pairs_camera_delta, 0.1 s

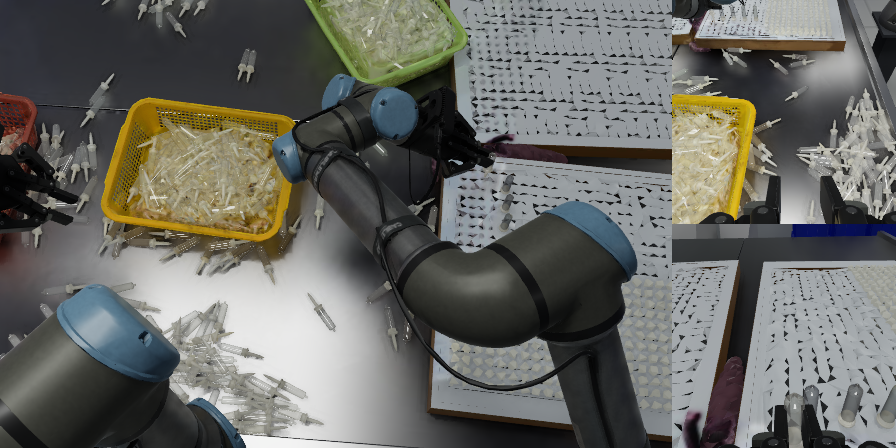R 269 -119 1333, 87 29 39, -11 90 -42, 12. L -391 -23 1066, 72 35 60, -8 90 -43, 29. Camera 1273, 0 -43 -90

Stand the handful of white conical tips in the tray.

R: position x=+1 y=+2 z=+5 rotation rx=+0.1 ry=+0.0 rz=+0.0 grip=-12 | L: position x=+0 y=+0 z=+0 rotation rx=+0.0 ry=+0.1 rz=+0.0 grip=+1
